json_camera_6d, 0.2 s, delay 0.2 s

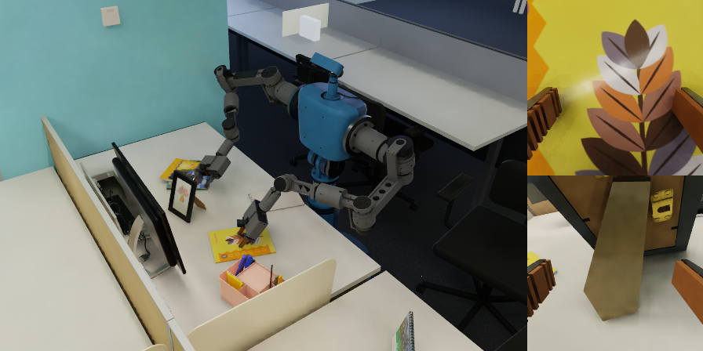R -270 38 2015, -45 74 -50, -78 -5 63, 68. L -88 247 1849, -53 74 42, -12 -56 82, 67. Camera 1269, 0 -83 -56
{"right": {"position": [-0.270, 0.038, 2.015], "rotation": [-0.437, -0.674, -0.596, -0.777, -0.052, 0.628], "gripper": 0.068}, "left": {"position": [-0.088, 0.247, 1.849], "rotation": [-0.841, -0.382, -0.384, -0.123, -0.556, 0.822], "gripper": 0.067}}

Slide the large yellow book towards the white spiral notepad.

{"right": {"position": [-0.270, 0.039, 2.014], "rotation": [-0.436, -0.674, -0.596, -0.776, -0.054, 0.628], "gripper": 0.068}, "left": {"position": [-0.076, 0.235, 1.868], "rotation": [-0.840, -0.377, -0.391, -0.133, -0.555, 0.821], "gripper": 0.068}}
